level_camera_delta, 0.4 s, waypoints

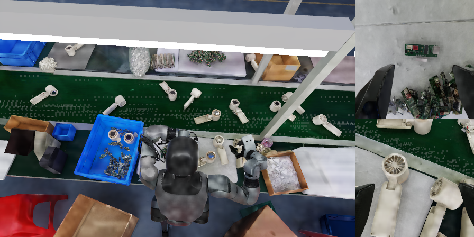R 322 949 400, -27 61 75, 94 0 34, 82. L 44 1065 411, 1 100 -1, -15 -1 -99, 56. Camera 1108, 1 87 50, 100 -2 0

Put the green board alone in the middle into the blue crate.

R500500500 L506512500500506500501
